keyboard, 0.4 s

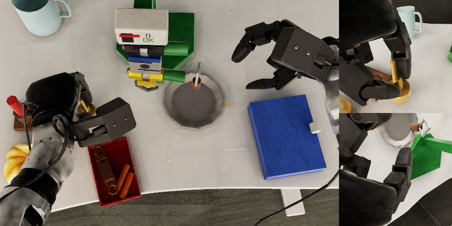R 124 631 305, -73 62 -29, -36 1 93, 41, tips 2 56 133, 0 108 128, -44 44 62. L -155 726 277, 11 99 12, 6 12 -99, 15, tips 18 -70 128, 17 -89 131, -33 -36 59. Camera 777, 0 94 35, 100 0 0

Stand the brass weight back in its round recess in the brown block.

R> a34 f23 w12 q4 j1 x1 L> a18 r4 s2 q10 x15
